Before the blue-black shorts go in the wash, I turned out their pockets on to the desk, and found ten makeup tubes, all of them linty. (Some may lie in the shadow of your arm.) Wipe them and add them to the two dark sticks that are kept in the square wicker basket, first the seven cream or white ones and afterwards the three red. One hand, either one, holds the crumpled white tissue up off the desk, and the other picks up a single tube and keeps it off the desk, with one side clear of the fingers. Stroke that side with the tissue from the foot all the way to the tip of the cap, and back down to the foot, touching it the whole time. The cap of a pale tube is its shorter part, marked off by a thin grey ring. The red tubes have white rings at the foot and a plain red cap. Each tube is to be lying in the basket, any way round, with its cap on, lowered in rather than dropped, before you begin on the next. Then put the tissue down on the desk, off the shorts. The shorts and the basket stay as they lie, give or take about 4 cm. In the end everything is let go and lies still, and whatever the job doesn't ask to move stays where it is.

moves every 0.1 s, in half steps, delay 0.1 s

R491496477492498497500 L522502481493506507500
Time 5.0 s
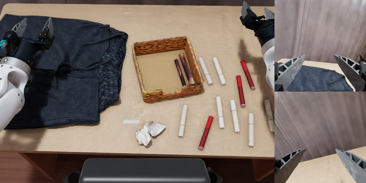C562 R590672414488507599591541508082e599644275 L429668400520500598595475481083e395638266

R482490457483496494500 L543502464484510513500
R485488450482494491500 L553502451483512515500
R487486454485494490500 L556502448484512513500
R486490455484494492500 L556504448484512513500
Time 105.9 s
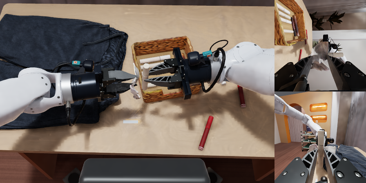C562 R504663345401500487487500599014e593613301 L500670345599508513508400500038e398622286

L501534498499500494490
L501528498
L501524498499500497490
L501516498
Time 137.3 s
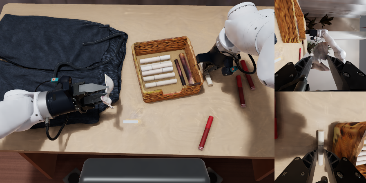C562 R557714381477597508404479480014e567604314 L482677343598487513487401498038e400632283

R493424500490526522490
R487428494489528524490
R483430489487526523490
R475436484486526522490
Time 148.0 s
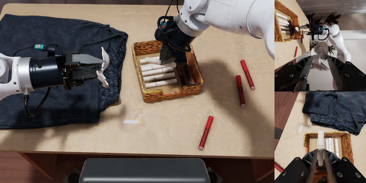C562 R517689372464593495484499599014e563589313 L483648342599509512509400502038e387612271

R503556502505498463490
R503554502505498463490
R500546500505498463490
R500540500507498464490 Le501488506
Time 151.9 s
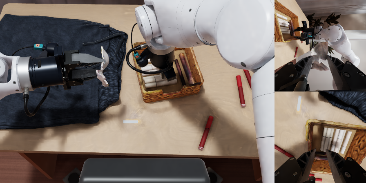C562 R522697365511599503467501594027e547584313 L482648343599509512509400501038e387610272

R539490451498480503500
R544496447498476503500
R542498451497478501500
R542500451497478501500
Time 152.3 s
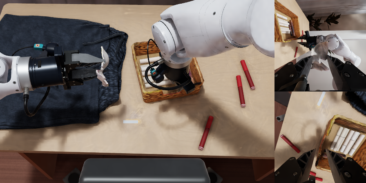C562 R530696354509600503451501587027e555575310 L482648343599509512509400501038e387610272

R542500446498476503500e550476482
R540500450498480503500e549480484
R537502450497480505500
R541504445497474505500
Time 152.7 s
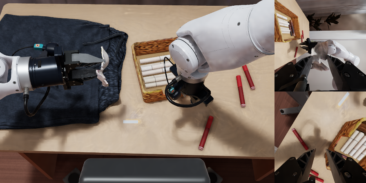C562 R538697344506600503437502578027e563570307 L482648343599509512509400501038e387610272

R537502455496480502500
R533504457496478502500
R531508460498472503500
R525506469498482503500
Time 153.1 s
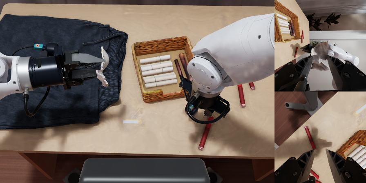C562 R545698335504600502423501564027e568567304 L482648343599509512509400501038e387610272

R518508476498482503500
R517510478498478503500
R516510479496482502500
R512510486497484501500
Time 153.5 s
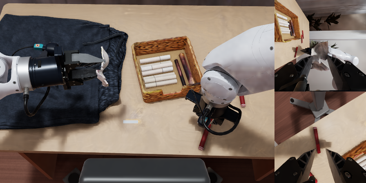C562 R549700330501600501414500552027e571566303 L482648343599509512509400501038e387610272

R509512489499484502500
R509514487498486503500
R506510487497490501500
R504510491
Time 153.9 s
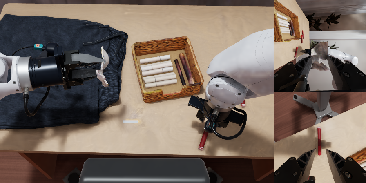C562 R551702329500600501409499542027e571567303 L482648343599509512509400501038e387610272

R502514494
R502516497
R503508499
hold
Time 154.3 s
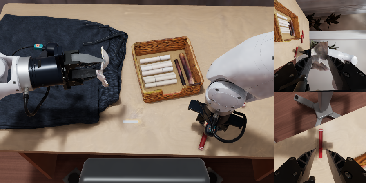C562 R551705327500600500409500541027e571569304 L482648343599509512509400501038e387610272

hold
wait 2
R501524503
R502550504
R502554497
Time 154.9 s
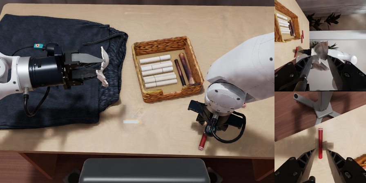C562 R551708328500600501409500541027e571571306 L482648343599509512509400501038e387610272

R499544494
R499524497499500502473
R499508497499500502473
R500502500500502500487
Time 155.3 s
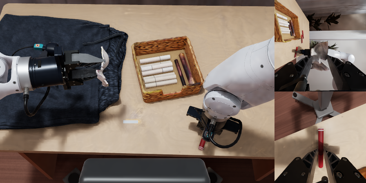C562 R551715327500600500409500541013e570577309 L482648343599509512509400501038e387610272

R499500497500502500488
R499500497500500500488
R498474499498504506490
R498446499496510514490
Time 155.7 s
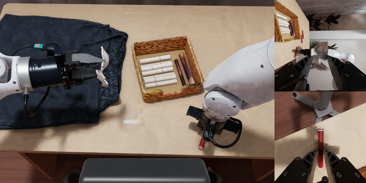C562 R551714327499600500409499541013e571576308 L482648343599509512509400501038e387610272

R490432508496516524490
R480430513497520529490
R470434516495522530490
R464438519494522532490
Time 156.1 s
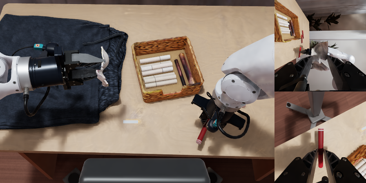C562 R548702327482598496415486551013e579570301 L482648343599509512509400501038e387610272

R458442525494522532490e547500471
R455446525491522532490e541506477
R452450526488520533490
R452452526488518530490 Le501488506
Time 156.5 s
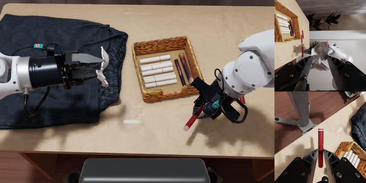C562 R538690331459591494429472565013e587569296 L482648343599509512509400501038e387610272

R450454525488518530490 Le501488506
R449458524488518530490
R450460522486516529490 L513500502
R451462520483514530490 L529502503
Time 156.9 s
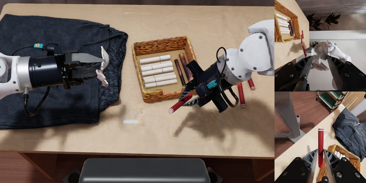C562 R529682335441580493444466576013e590571296 L482648343599509512509400501038e387609273

R454466520483514530490 L539500502
R457472518481514528490 L539498499
R463474516479514529490e516546508 L536498500
R467476514480512530490e520552506 L533498500
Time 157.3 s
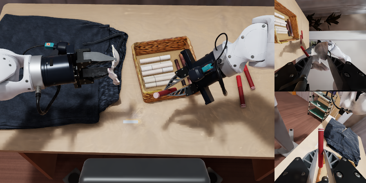C562 R517673340423562490462467586013e590577298 L489648344599509513509400502038e389610276

R471478512479512532490 L528498501
R473482511479510529490 L526498500
R476486511477510528490 L522498500
R477486509476508530490e515566503 L517498499
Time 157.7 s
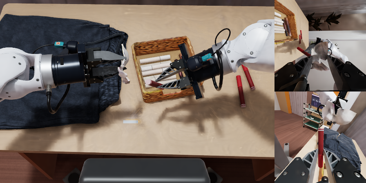C562 R511668342410542488476475594013e593587300 L495648344599509513509400502038e390611279

R481490507476506530490e517572499 L513498502
R486490507477508528490 L512498500
R493498503486504517490 L507498500
R493498503490502512490 L510498499
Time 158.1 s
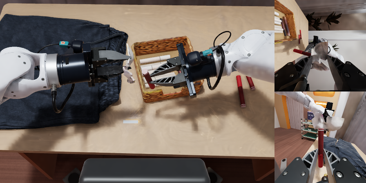C562 R507665344403522487484486598013e594599301 L497648345599509513509400502038e391611280

R492494505487502516490 L514498500
R491496503486502517490e503548495 L517498499
R492500502490502512490e507542493 L513498499
R495498504487502516490 L510498499
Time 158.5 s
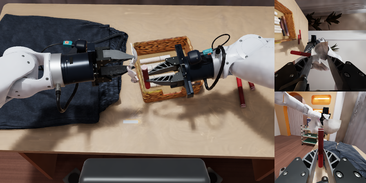C562 R505663344402511487486492599013e594605301 L499648345599509513509400502038e392612281

R492492505482502520490 L510498499
R492500502488502511490 L507498500
R496502499 L504498498
R498500499 L504498498
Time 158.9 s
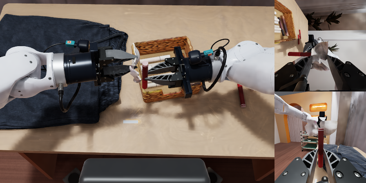C562 R505663345401500488488500599013e593612301 L501648345599509513509400502038e392612282

hold
hold
hold
hold
hold
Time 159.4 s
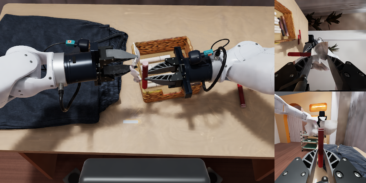C562 R505663345401500488488500599013e593612301 L501648345599509513509400501038e392611282

hold
hold
L501504498
L498512499
L496536499
